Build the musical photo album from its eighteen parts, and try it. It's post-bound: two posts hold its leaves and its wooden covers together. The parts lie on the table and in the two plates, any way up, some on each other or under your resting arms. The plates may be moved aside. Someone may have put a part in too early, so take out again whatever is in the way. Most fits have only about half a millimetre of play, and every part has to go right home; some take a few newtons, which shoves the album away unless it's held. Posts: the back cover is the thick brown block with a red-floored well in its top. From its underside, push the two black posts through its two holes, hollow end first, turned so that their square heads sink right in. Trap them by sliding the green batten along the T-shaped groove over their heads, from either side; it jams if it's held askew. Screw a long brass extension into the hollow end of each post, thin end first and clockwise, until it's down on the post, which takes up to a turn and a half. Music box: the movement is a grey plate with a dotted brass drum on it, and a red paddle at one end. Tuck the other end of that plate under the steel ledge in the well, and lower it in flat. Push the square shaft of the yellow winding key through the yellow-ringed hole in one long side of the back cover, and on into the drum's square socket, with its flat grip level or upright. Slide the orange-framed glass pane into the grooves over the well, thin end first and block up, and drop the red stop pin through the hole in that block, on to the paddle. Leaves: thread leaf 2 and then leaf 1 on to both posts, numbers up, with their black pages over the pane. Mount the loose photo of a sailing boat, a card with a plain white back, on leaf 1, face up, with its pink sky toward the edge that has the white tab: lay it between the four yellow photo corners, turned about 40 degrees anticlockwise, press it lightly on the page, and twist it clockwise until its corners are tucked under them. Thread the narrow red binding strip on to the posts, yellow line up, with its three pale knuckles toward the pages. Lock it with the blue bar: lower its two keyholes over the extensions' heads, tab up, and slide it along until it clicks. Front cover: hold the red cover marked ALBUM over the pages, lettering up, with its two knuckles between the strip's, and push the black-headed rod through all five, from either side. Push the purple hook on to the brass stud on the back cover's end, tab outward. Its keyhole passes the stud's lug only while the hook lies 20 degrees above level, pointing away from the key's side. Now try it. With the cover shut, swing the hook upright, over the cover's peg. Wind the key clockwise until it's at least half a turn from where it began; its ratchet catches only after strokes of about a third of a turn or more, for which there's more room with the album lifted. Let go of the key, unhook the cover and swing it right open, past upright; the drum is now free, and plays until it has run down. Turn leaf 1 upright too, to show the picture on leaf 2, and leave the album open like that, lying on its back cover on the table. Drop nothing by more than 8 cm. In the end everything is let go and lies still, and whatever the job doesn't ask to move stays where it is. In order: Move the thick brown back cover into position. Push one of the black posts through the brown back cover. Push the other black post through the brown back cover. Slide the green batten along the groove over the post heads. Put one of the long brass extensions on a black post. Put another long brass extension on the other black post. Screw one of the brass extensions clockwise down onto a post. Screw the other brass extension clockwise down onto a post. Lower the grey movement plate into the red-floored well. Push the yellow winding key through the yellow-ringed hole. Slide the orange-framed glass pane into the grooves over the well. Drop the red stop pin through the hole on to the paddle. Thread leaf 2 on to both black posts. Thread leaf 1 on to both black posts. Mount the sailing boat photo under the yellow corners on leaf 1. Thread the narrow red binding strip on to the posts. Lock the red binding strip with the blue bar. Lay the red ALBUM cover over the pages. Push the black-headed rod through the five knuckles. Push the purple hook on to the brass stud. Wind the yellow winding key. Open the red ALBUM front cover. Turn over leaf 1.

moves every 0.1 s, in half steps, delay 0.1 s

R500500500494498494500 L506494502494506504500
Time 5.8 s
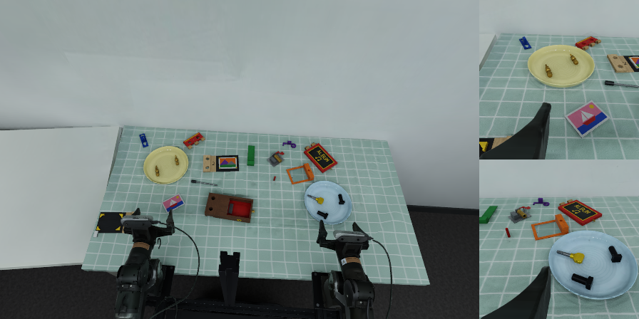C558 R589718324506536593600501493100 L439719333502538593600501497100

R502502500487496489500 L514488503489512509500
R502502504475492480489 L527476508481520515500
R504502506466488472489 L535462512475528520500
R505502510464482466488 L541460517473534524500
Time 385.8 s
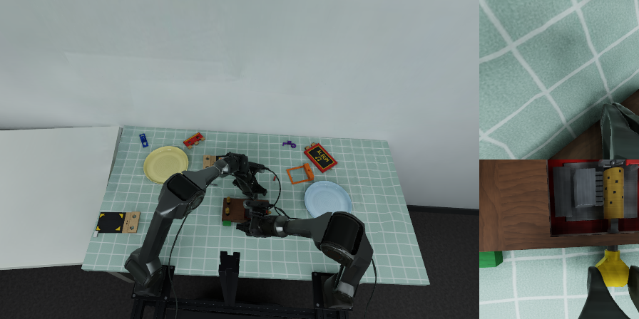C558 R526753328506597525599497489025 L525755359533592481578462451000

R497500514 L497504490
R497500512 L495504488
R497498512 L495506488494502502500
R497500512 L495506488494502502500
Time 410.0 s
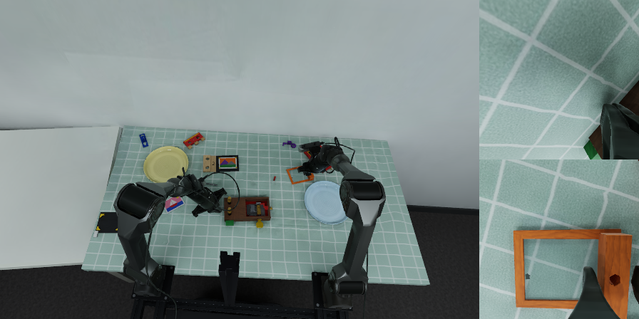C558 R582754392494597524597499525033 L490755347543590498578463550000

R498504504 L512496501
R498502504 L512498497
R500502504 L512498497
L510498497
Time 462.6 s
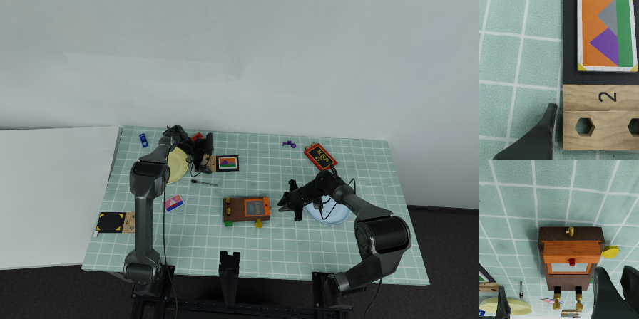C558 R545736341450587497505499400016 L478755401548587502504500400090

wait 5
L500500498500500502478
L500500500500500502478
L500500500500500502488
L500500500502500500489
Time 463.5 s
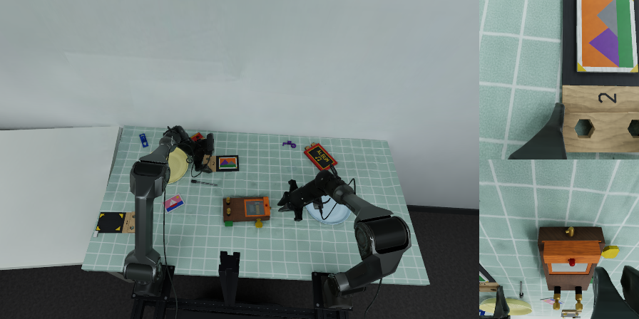C558 R545736341450587497505499400016 L478756400548588502504500400079

L500500500502500500489
hold
hold
hold
hold
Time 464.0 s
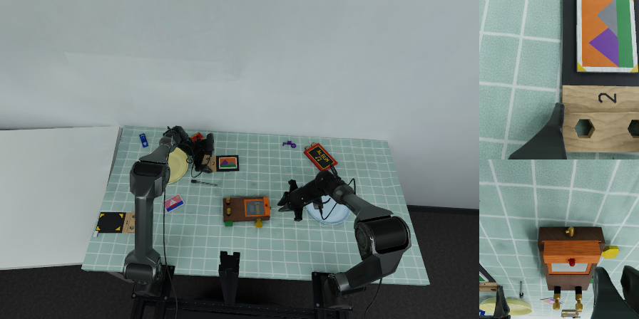C558 R545736341450587497505499400016 L479756400548587502504500400079

hold
L500476498
L500452498
L515430485
L528412474
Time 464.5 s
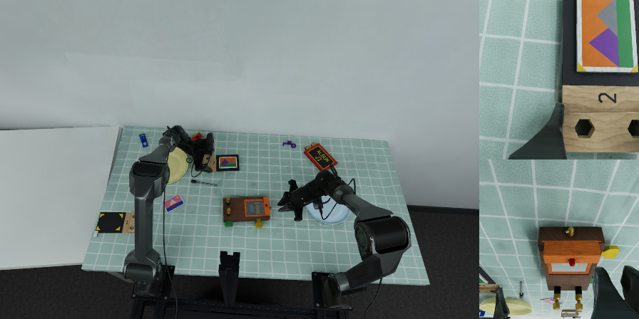C558 R545736341450587497505499400016 L479752400549587503505501400079

L549412453502502500490
L560422436
L558438428502502500490
L552448433
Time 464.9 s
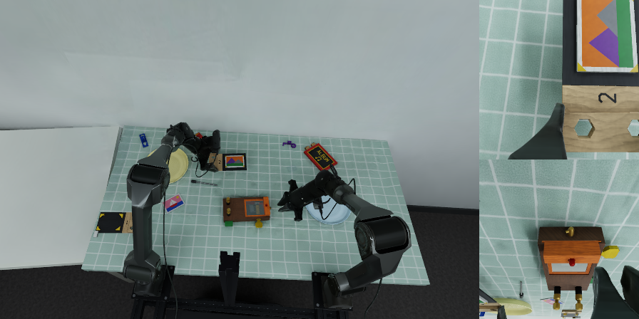C558 R545736341450587497505499400016 L487741392549587502503501400079

L539458447
L535462448
L532464442
L528468442
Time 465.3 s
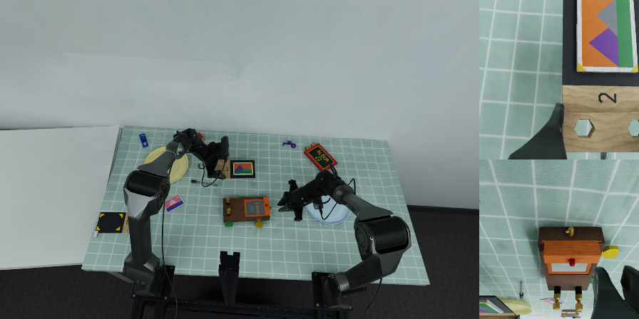C558 R545736341450587497505499400016 L495735380549587502502501400079

L526472438502498498490
L526474432
L522478437
L522482433500494498490
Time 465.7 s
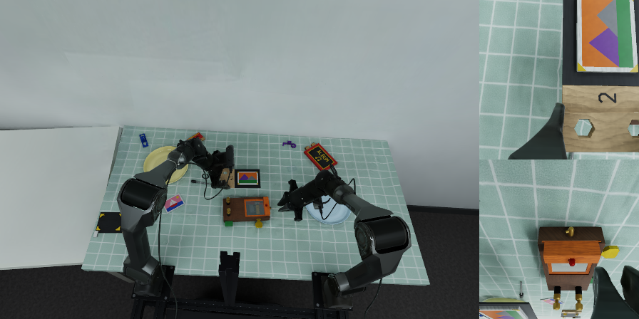C558 R545736341450587497505499400016 L499732369548587502501501400079

L518486431498494498490
L514488435498494498490
L508492441
L505494450500494498490
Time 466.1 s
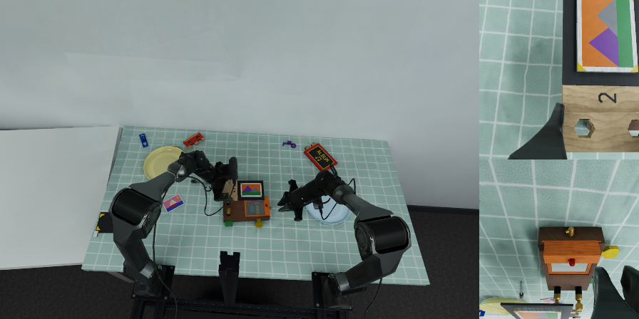C558 R545736341450587497505499400016 L501732357548588501502500400079

L503494458
L504492472
L503496480
L503498484500496498490
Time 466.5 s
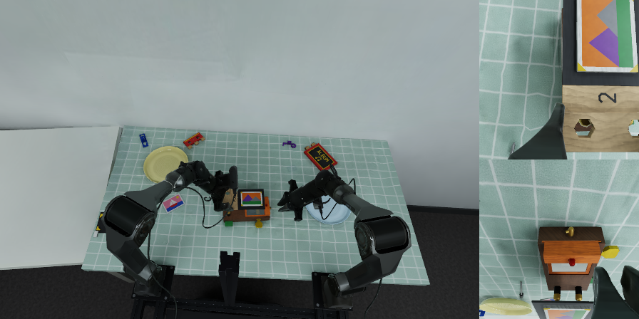C558 R545736341450587497505499400016 L501732349548588501503499400079

L503500486
L503496492
L502498498
L502502502
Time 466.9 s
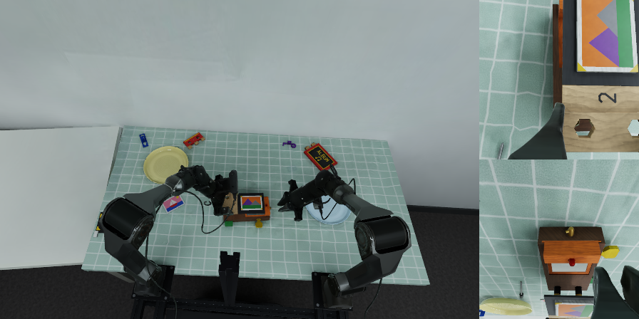C558 R545736341450587497505499400016 L501734346548588500503499400079

L504502504
L504500504
L504502504
L502502504
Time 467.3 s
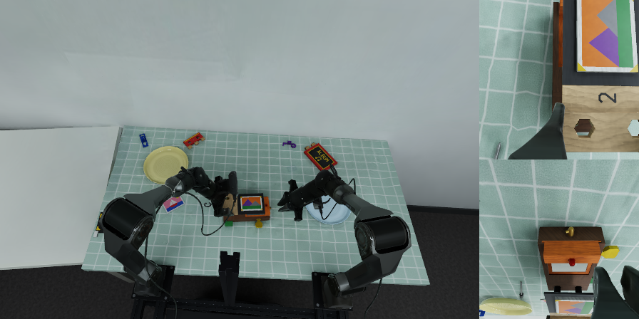C558 R545736341450587497505499400016 L501735346548588501504499400079

L502502504
L502500506
L502500506
L502500506
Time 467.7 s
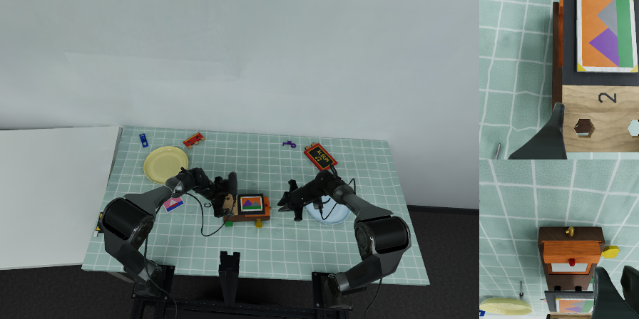C558 R545736341450587497505499400016 L501735346548588501504499400079

L502498506
L502498506
L502498506
L502498504
L502498504
L502498504
L502498504
L502498504
L502498504
L502498504
L502498504
L502496504
L502496504
L500496504
L500498504
L500498504
hold
L500498502
L500496502
L500496502
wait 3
L502500506
L503504510502498500490
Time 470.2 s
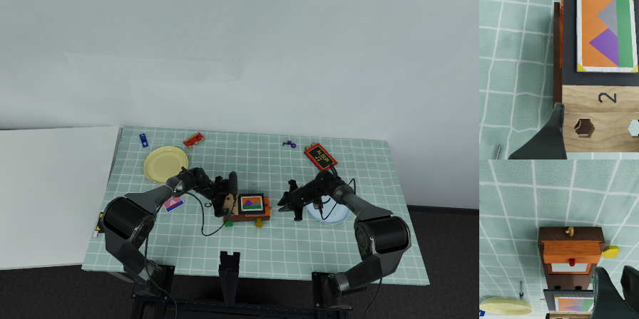C558 R545736341450587497505499400016 L502736346548587501504499400079

L503508510
L500512506
L502514504
L500516500
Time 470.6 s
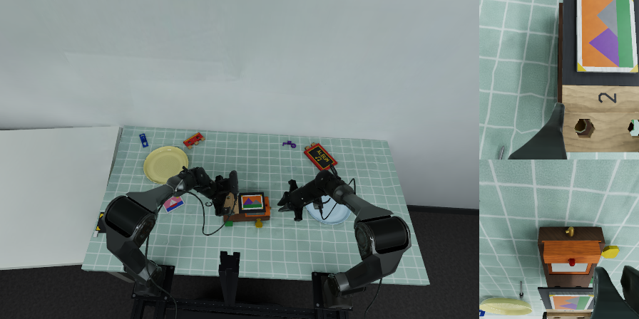C558 R545736341450587497505499400016 L502736347549587503506500400079

L500518498
L498520496
L496520492
L494522492
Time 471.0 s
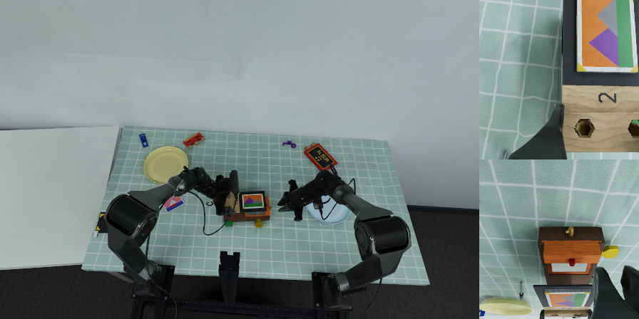C558 R545736341450587497505499400016 L503737348550587504506501400079

L494524492
L492524493
L492524493496500504490
L489524491496500506490
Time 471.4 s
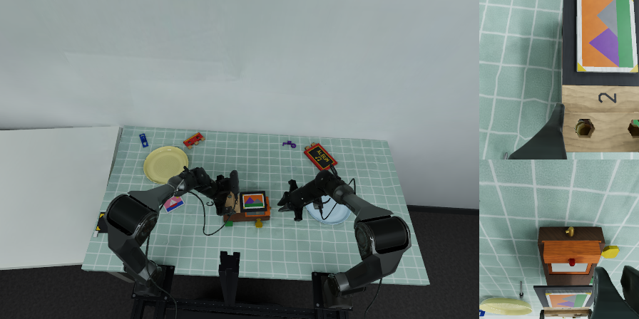C558 R545736341450587497505499400016 L503737348550586504505501400079

L489524491496500506490
L489524491496500504490
L492524493496500504490
L489524491496500506490
L490524493496500506490
L490524493496500506490
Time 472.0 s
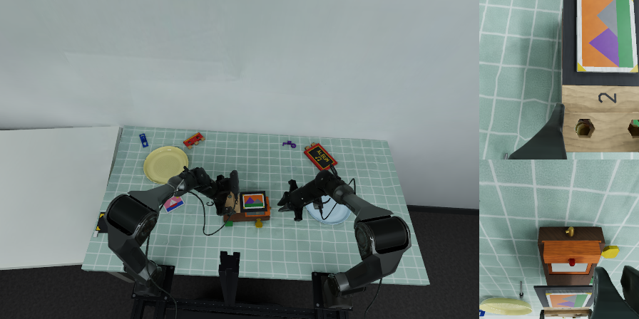C558 R545736341450587497505499400016 L503737348551586504505502400079

L489524491496500506490
L489524491496500506490
L490524493496500506490
L490524493496500506490
L490524493496500506490
L489518491496500506490
L489510491496500506490
L489504491496500506490
L489500491496502506490
L491496491
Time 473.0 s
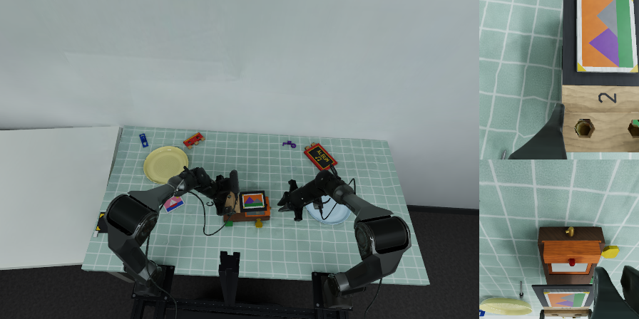C558 R545736341450587497505499400016 L503737348550587504508500400079

L494494492
L494492492
L496492492
L496492492
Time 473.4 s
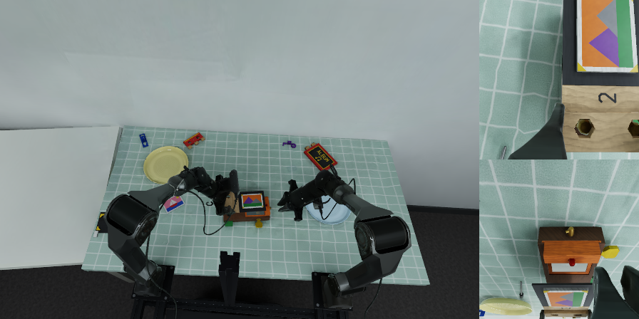C558 R545736341450587497505499400016 L502737348548588504508500400079

L496492492
L498492492
L498492492
L498492492
L498492492
L498492492
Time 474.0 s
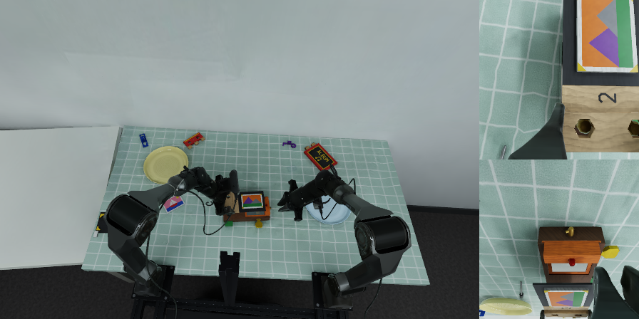C558 R545736341450587497505499400016 L502737348548588503507500400079

L498492494
L500494498
hold
hold
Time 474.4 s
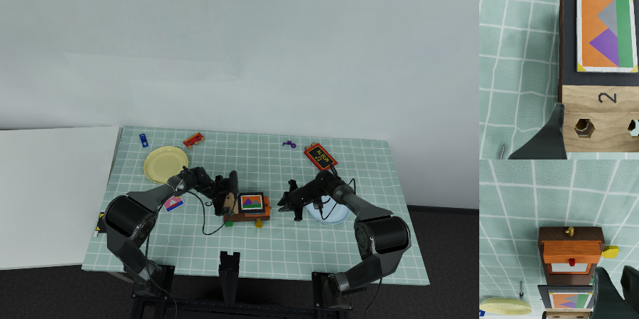C558 R545736341450587497505499400016 L502737347547588502505500400079

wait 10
L500502500502498498490
hold
L500504502
L498508498500500498490
L498512498
